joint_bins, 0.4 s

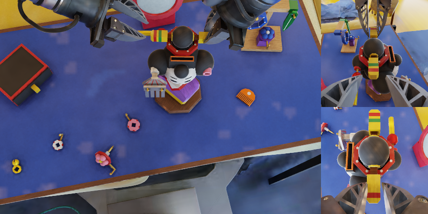R joints 25 -35 -29 -101 56 38 52, 425 -123 441, 7 41 -91, 98 -17 0, 17. L joints -15 -51 31 -75 -72 -2 -65, 451 14 464, -15 -77 -62, -98 18 1, 32. Camera 78 31 1036, 34 -5 -94, -15 -99 0

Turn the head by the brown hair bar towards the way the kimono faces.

126 136 133 119 134 141 116 0 128 128 128 128 128 128 128 105
